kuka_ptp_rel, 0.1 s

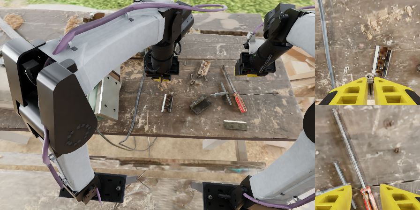R joints -7 113 90 -56 -1 -6, 417 -279 85, 19 -1 -98, -2 -100 0, 31. L joints -32 116 104 -74 -4 -33, 351 28 128, 10 3 -99, 2 -100 -2, 6. Camera 52 3 556, 42 7 -91, 8 -100 -4

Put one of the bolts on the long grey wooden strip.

R: GRIP(30.8)
L: PTP_REL {A1 3.33, A2 -2.78, A3 -1.13, A4 -1.24, A5 0.53, A6 3.33}
L: GRIP(0.0)
